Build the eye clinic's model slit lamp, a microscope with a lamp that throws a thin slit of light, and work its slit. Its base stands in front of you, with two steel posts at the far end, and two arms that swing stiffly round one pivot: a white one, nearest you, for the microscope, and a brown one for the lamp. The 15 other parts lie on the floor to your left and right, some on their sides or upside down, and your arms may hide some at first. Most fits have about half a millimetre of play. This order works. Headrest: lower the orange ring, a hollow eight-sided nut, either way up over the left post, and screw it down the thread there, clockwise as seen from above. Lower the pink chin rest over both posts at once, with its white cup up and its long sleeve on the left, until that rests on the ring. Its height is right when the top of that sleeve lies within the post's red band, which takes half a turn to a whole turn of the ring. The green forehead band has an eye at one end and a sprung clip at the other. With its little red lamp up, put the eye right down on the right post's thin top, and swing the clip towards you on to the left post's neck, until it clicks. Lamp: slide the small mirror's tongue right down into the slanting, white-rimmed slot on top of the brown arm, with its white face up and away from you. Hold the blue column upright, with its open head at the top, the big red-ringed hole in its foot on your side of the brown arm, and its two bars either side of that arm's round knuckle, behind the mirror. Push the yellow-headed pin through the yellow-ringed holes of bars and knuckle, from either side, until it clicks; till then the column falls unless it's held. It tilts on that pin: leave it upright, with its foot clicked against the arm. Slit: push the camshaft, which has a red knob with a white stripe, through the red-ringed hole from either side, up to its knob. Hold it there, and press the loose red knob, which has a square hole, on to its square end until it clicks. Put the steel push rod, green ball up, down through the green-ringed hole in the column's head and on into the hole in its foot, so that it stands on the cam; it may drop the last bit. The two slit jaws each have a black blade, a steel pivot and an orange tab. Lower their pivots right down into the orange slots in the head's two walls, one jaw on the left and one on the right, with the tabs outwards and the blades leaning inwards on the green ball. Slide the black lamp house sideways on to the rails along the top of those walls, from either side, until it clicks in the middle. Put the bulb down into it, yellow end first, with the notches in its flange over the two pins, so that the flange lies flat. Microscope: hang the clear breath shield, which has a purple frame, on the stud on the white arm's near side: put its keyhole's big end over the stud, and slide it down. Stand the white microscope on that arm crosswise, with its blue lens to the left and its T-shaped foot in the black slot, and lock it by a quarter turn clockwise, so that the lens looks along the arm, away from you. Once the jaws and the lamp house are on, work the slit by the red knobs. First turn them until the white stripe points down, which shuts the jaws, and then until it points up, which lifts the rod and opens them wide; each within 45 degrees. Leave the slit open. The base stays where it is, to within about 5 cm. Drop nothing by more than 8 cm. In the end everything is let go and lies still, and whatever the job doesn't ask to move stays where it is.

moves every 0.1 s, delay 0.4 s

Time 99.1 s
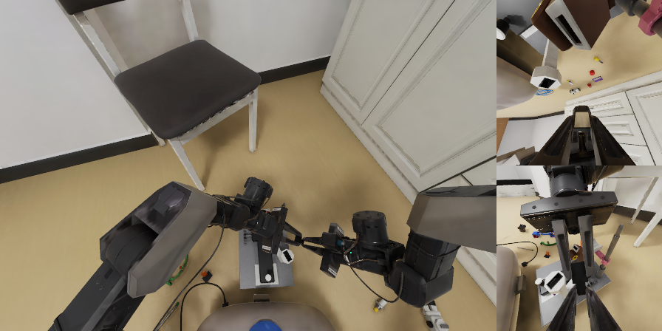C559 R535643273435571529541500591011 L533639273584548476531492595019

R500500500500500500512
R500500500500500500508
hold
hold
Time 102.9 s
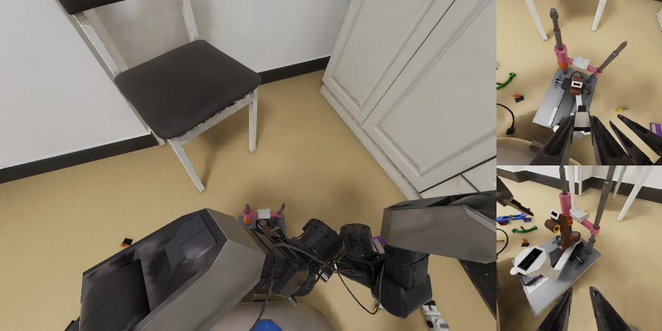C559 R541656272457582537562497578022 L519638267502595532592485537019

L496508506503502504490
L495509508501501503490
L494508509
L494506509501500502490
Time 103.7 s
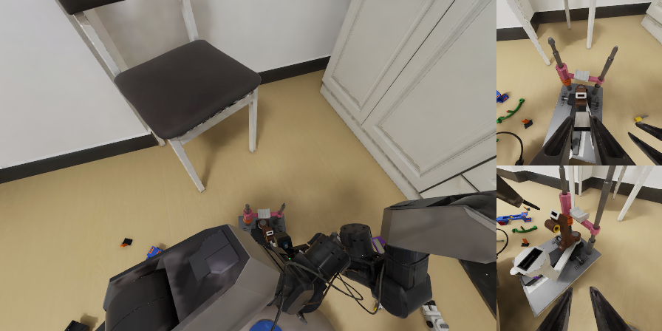C559 R541656272457582537562497578022 L516640270490587547597499524019

L499504503
L499502501
hold
hold
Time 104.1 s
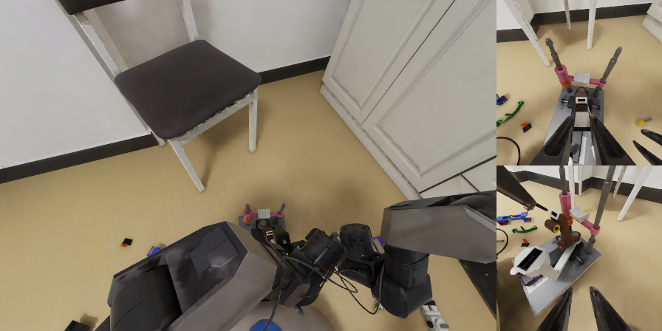C559 R541656272457582537562497578022 L515641272489587548597499524019

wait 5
L498502501500501500490
L497504503
L497504503
L499504503
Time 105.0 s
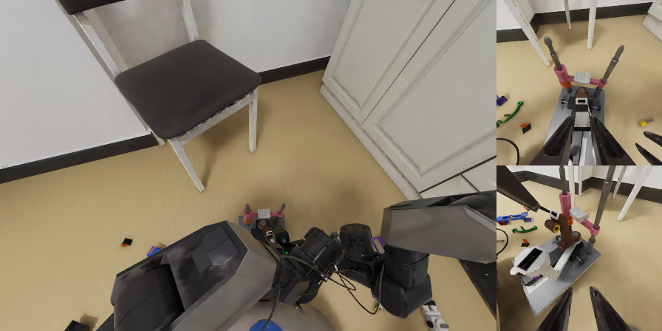C559 R541656272457582537562497578022 L515642273489587548597500524019

L500504502
L499504502
L499504502
L499503503
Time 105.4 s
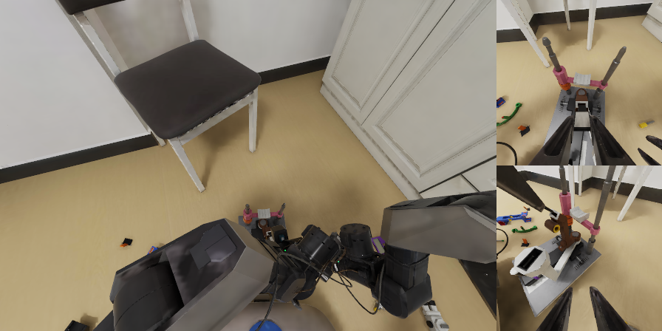C559 R541656272457582537562497578022 L514643274489587548597499523019

L500503502
L499503503
L500502501
hold
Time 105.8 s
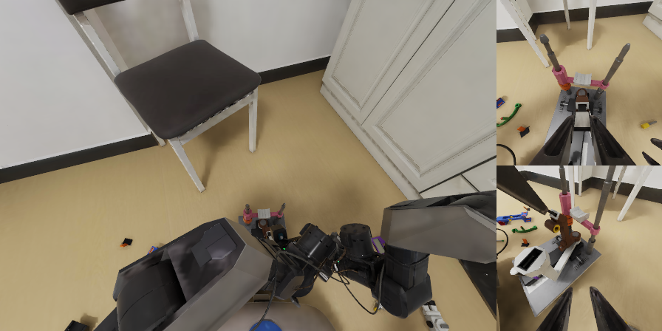C559 R541656272457582537562497578022 L514644275489587548597500523019

hold
hold
L499503502
L499505504
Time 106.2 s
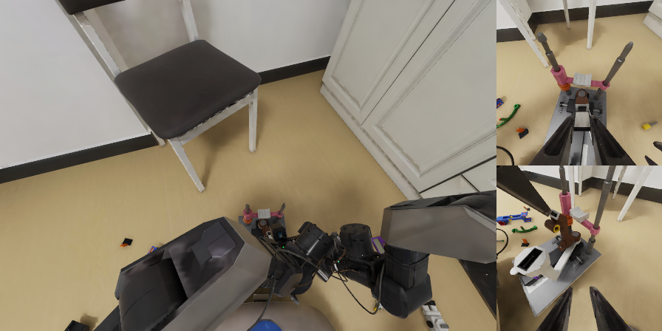C559 R541656272457582537562497578022 L514645276489587548597500523019

L498506504
L499505504
L499505504
L499504503
L499503502
L499503502
L499503502
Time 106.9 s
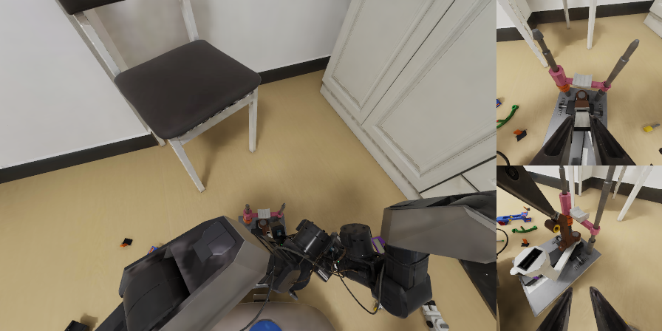C559 R541656272457582537562497578022 L513647277489587548597500523019

L499502502
L499503502
L499502502
L499502502
L499502502
L499503502
L499502502
L499502502
L499502502
L499502502
L499502502500500499514
L499502502500500499510
L499502501500499499506
L501499497
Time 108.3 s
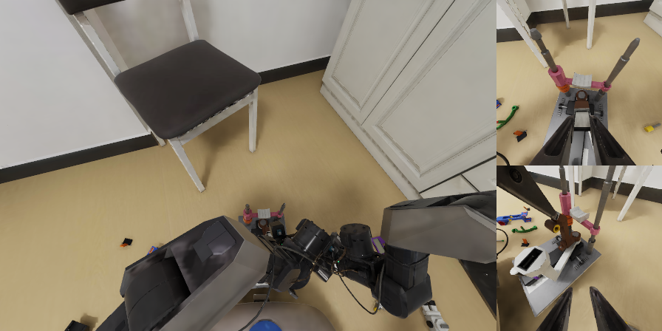C559 R541656272457582537562497578022 L513647277489587548597500522019

L501499497
L501498498
L504484494
L507471488
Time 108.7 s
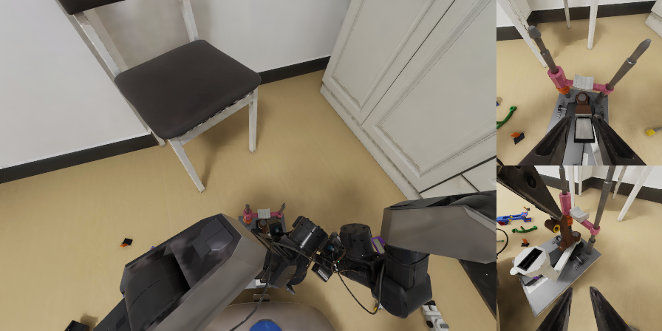C559 R541656272457582537562497578022 L513648279489587548597499524029

L507474491
L496475492498503501500
L480479486495504504500
L483485490496502503500
L480495500496501502510
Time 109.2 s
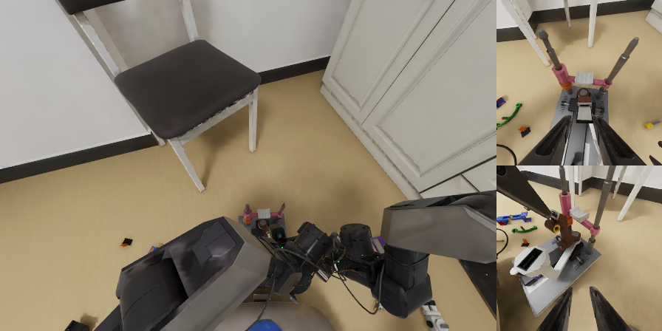C559 R541656272457582537562497578022 L514644275489587547597500523029

L472506503494502503510
L462511503493502506506
L473507504496500504500
L476507502496501503511
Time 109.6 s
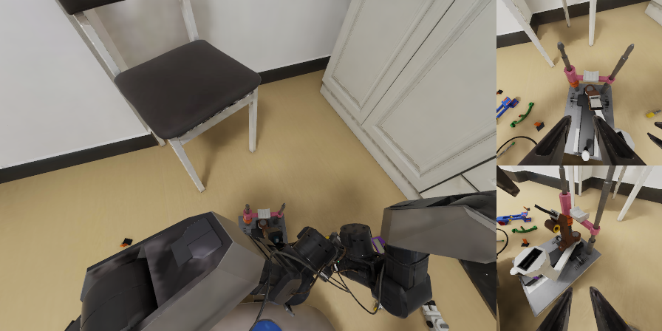C559 R541656272457582537562497578022 L509639270487589543598506518030

L472510499493503503511
L465512497492503505506
L462513499492502505508
L464513498491503504507
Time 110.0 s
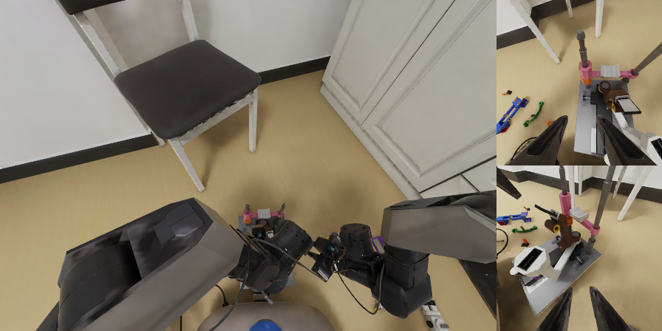C559 R541656272457582537562497578022 L498642270483592536598513514040

L464513499491503504500
L467513498492502504500
L470513497492502504500
L471514496491503504500
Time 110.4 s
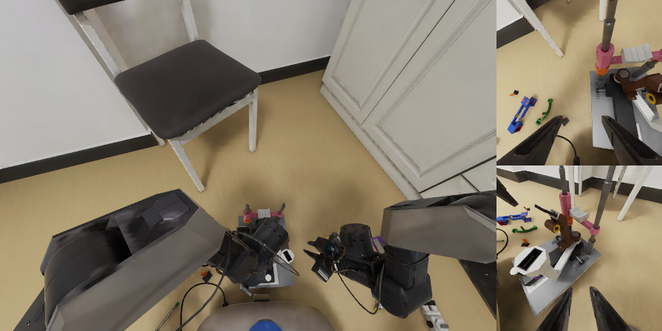C559 R541656272457582537562497578022 L486648268479594526598520506053

L471515495491503504500
L467516497490503504500
L464519497488504504500
L464518500488503504500
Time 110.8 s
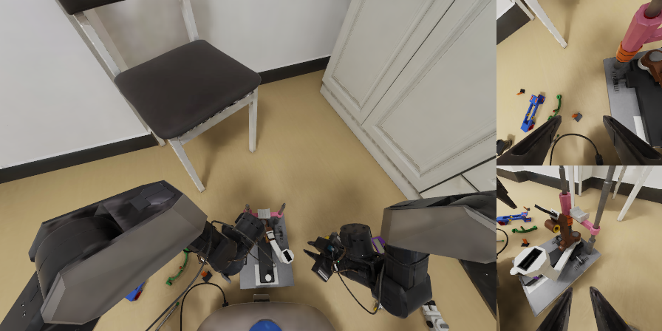C559 R541656272457582537562497578022 L475652268476596516597525498055

L465518501489502503500
L465518502489503502500
L465518501489503502500
L464518501489502501500
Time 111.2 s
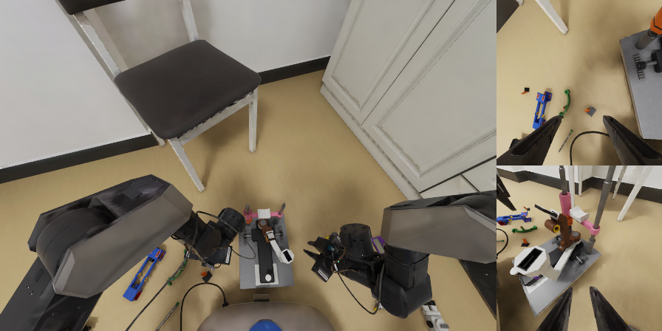C559 R541656272457582537562497578022 L463658266472596504595528488055

L464519500488502500500
L464518501489502500500
L464518500489502500500
L463517499489502499500
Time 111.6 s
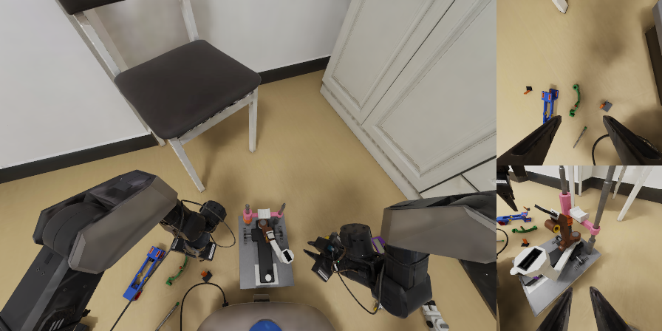C559 R541656272457582537562497578022 L450665267470595491593528478055

L464517498490501498500
L463516496490500498500
L463516494490501497500
L463515494490501497500
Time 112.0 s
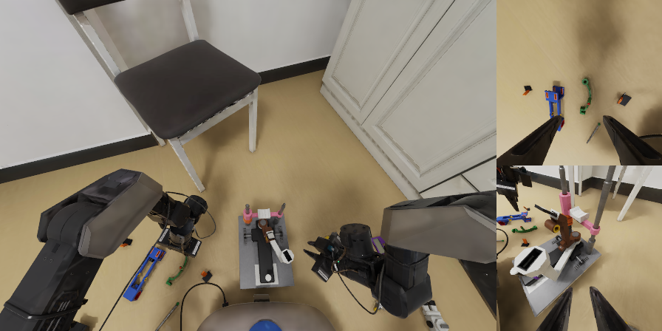C559 R541656272457582537562497578022 L437671268470593478592522469055

L463515491491500497500
L466515490492500496500
L470513489492500497500
L477511492494499498500
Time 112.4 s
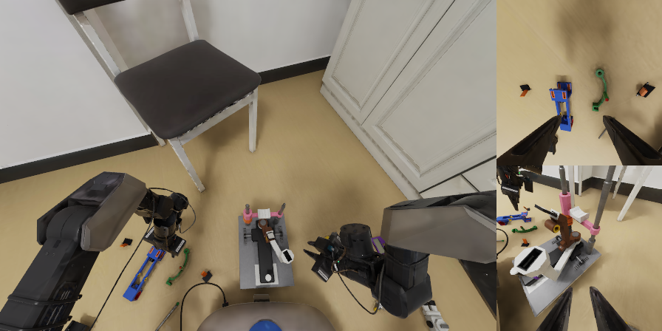C559 R541656272457582537562497578022 L424676268473590466592513463055

L486513493497499498500
L491514493
L493513493
L494511495
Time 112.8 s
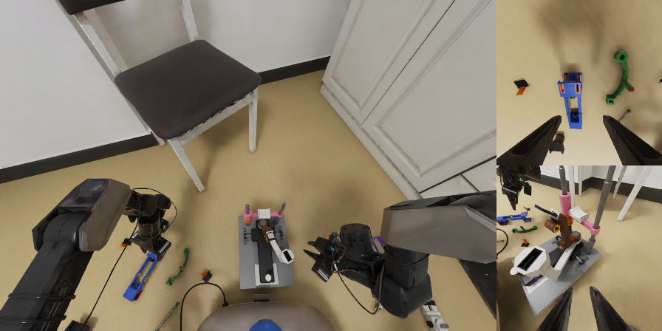C559 R541656272457582537562497578022 L412681265477588458592505461055

L495509497499500499500
L496509498
L495508497
L495508495
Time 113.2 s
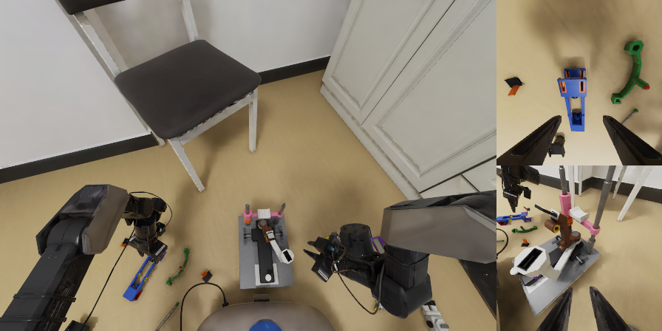C559 R541656272457582537562497578022 L408685263478587455592503461055

L496507496
L497504498
L498502498
L499500498
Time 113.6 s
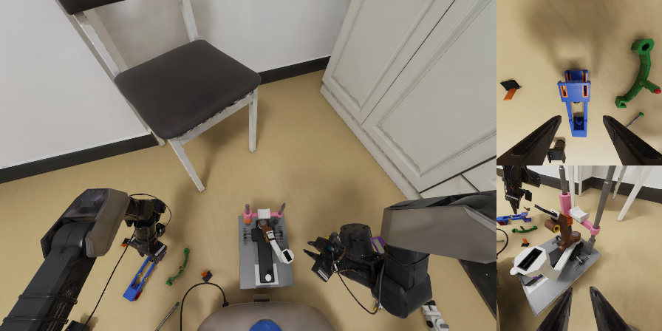C559 R541656272457582537562497578022 L407688263479587456592502460055

hold
hold
L491503493499499499500
L484507487498498499500
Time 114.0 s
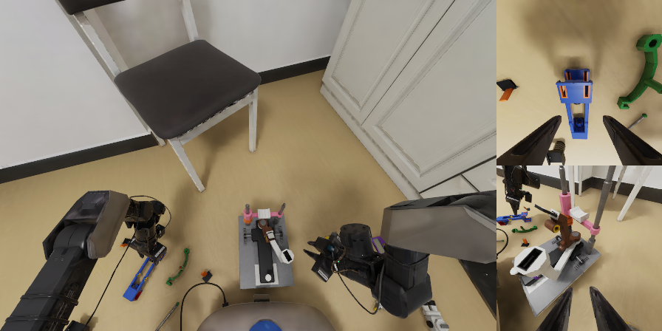C559 R541656272457582537562497578022 L407689262479587455592502460055

L483516483
L489524482
L494525482
L497522485
L498514489
L499508493
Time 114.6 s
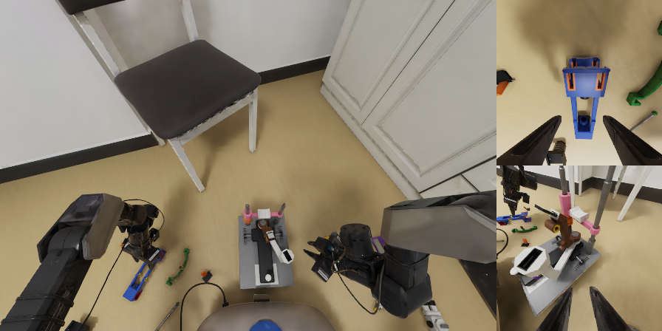C559 R541656272457582537562497578022 L401693258480586454593501462055

L499503496
hold
L500501499499500500467
L499501500499500500467
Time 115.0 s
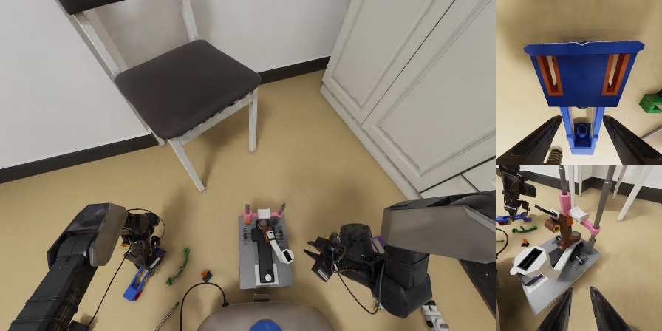C559 R541656272457582537562497578022 L401699254481586453592500462055

L500501499500500500479
L500501499500500500483
L500500500500500500483
L500500500500500500483
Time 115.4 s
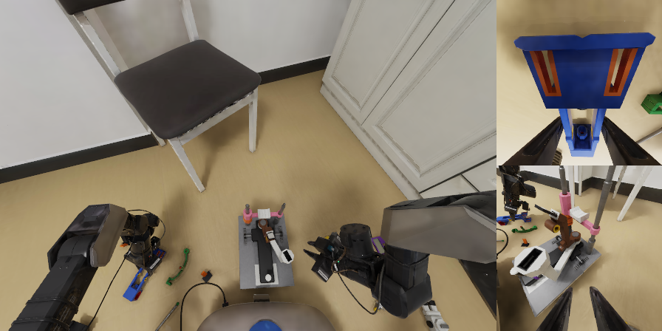C559 R541656272457582537562497578022 L400700254481586453593500462041

L500493503501500500490
L499485507
L499473506
L499464506
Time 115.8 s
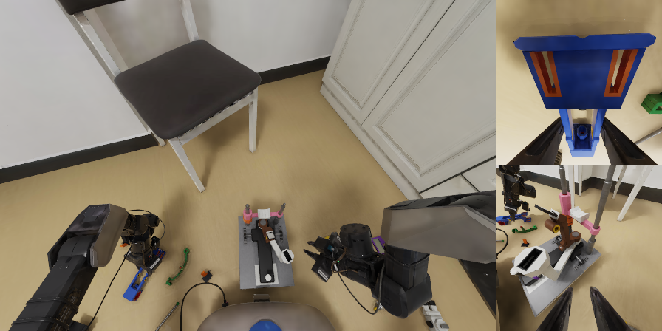C559 R541656272457582537562497578022 L400700253480586453592500462039

L499472508
L499485510
L499495507
L499497503
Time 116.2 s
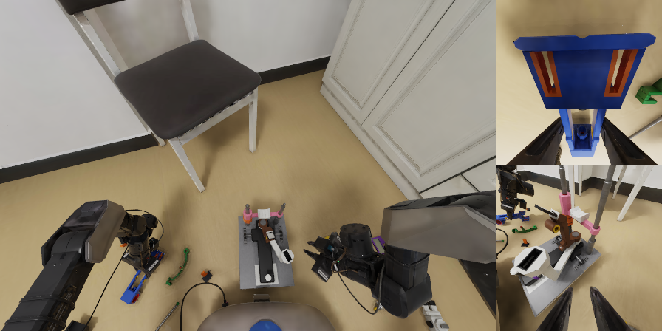C559 R541656272457582537562497578022 L401696252481586452593499462039

L499497503
L499498503
L500499502
hold
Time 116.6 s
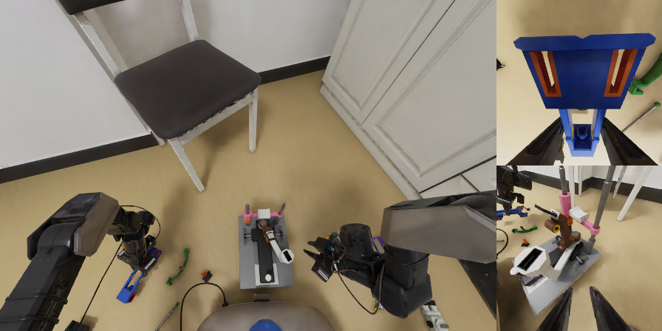C559 R541656272457582537562497578022 L400691253481586453593500462039

hold
R507510502501496493500 L501488501499500499490
R513520504502492486500 L502476503500501498490
R514523505501491484500 L508477513503503492490
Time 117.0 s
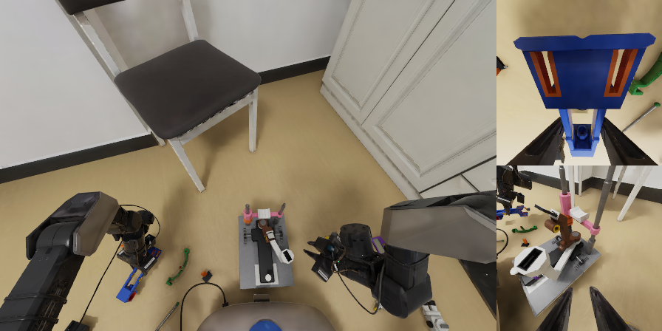C559 R541656272457582537562497578022 L400690254481586454593500462039

R513522505501491485500 L514484523506504486490
R512520506501491485505 L516492527508504485490
R513520505501490485505 L516495525508504485490
R514518505500490485500 L516496524509505485490
R515518504500490485500 L515496524509506486490
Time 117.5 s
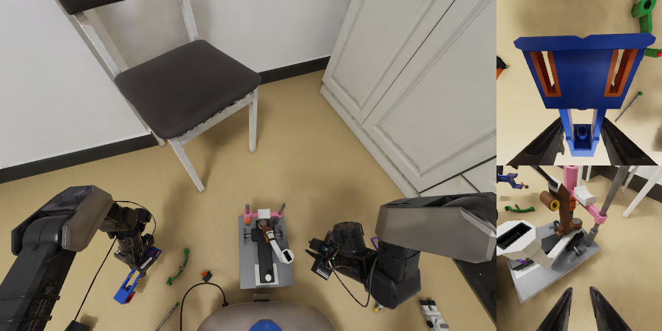C559 R544662273468588535551484585022 L403684255487588453591492459039

R514516504499489486500 L515495524509506486490
R514516504498489486500 L516495523509506486490
R515515504498490486500 L516495523510506486490
R515514504499490486500 L516496522510505487490
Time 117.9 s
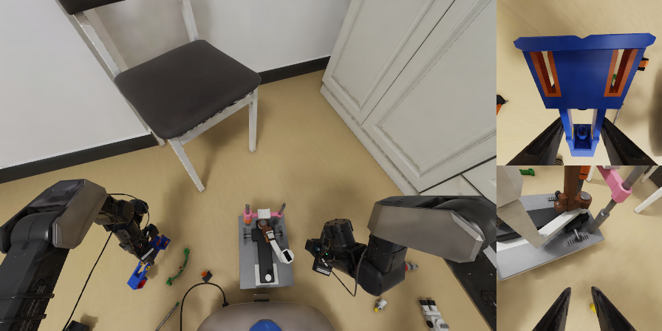C559 R549670275482593533532474591026 L410682263505593463584476451039

R515513503498489486506 L519496521511506487490
R514513503496488486506 L522497519511507487490
R515511504496489486500 L522497518511507487490
R515510504497489487500 L521497516511506487490
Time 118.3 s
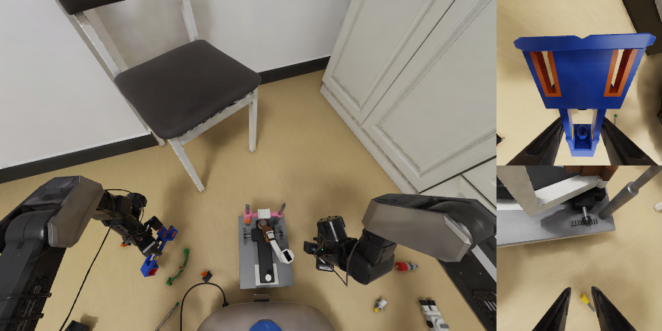C559 R554675277496595530511470595026 L417680271522594473573466441039

R515510503496489487500 L522498514512506488490
R515511502495489487500 L522499511512506488490
R515510503494488487500 L523500506512506488490
R515510503494488487500 L523503503511506488490
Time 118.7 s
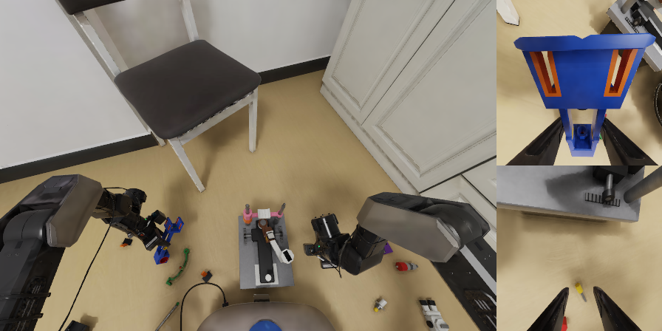C559 R559679278510596527488474596032 L424679279538591485561463429039

R516510504494489487500 L524502499511506488490
R516511503494489488500 L525501499512505488490
R514522504495492491500 L525499496512505488490
R513532504497495494500 L525498495512506488490
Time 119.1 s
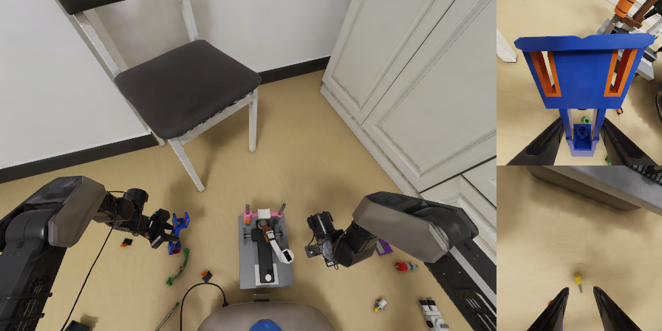C559 R564683279523594524467485593032 L432678284552585497548467419039

R510525500498498497500 L525497492512506489490
R508513494 L526496491512506489490
R505504496 L525495489512507488490
R503500500 L524495488512507488490
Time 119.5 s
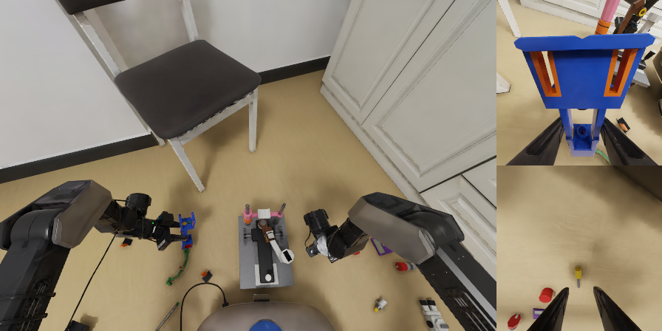C559 R568688282533592522452496588032 L441676285566575508537476410039

R502500501 L521500486511506489490
R503500501 L519504486510506490490
R502499501 L514507488507505493490
L508510492502502497490
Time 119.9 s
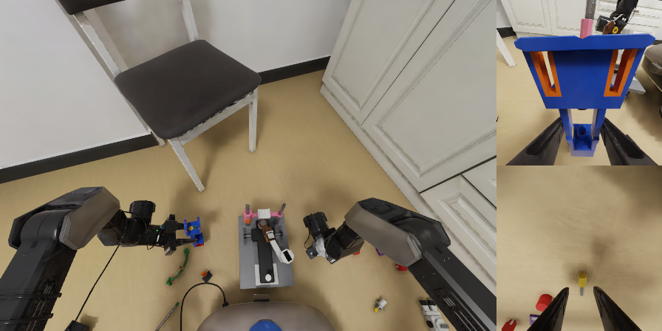C559 R570693281535592521451499587032 L450674283578562514526489404039

L504511496
L503511498
L502510499
L502509498
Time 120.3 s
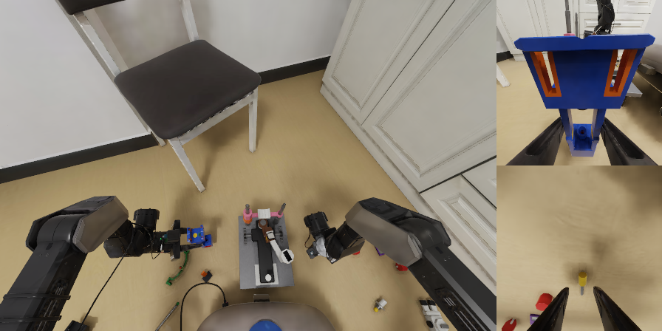C559 R570693281535591521451499587032 L456674279585551515519498402039

L502509498
L502509498
L502507497
L503504497
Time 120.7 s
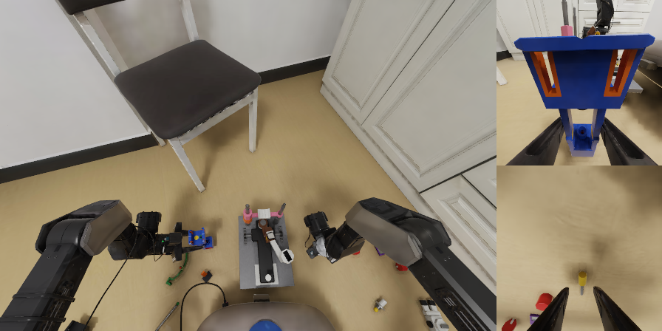C559 R570693281535591521451499587032 L456678279585551515519499402039

L503502498
L502501499
L502501499
L503501499
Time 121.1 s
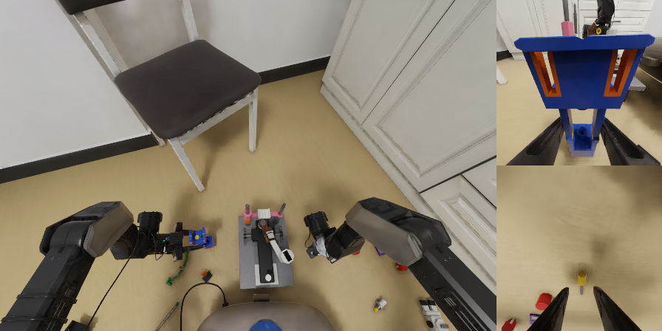C559 R570693281535591521451499587032 L456680279585551516519499402039

L503501499
L502500499
hold
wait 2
L500502500501500500490
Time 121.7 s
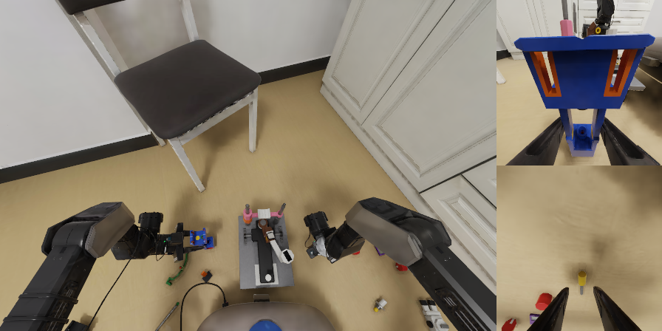C559 R570693281535591521451499587032 L456680279585551515519498402039

R501500501 L500505501
R501500501 L500506501501499500490
L500506500
L500507499
L500507499
L500505499
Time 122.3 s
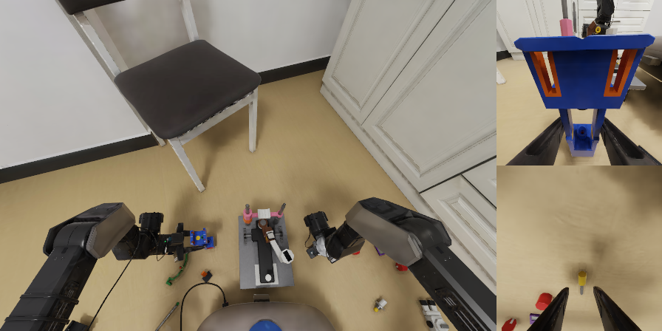C559 R571693281535591521451499587032 L456681279585550516519499402039

L500503498
L500502499
hold
L500501500500500500518
